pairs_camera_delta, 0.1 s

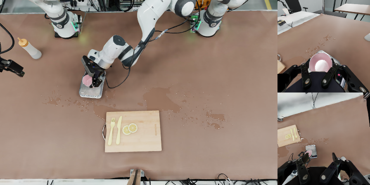R -512 -81 671, -1 35 94, -97 -22 7, 85. L -312 -65 1018, -61 57 55, -51 -82 27, 75. Camera 1036, -2 -33 -94

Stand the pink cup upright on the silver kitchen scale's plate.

L: position x=-5 y=+5 z=+1 rotation rx=-1.3 ry=-0.2 rz=+0.5 grip=-41
